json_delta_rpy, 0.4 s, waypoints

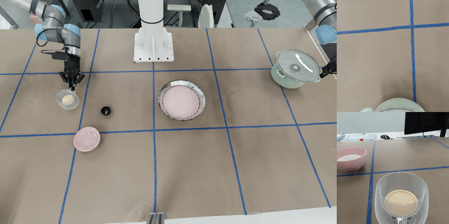R 353 -454 60, 84 -12 -52, -15 -99 0, 11. L 446 834 234, -6 9 -99, -6 -99 -9, 87. Camera 857 24 807, -41 6 -91, 6 100 3

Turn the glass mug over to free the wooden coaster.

{"right": {"position": {"x": 0.1, "y": -0.1, "z": 11.0}, "rotation": {"roll": 0.1, "pitch": 0.1, "yaw": 0.0}, "grip": 0.00}}
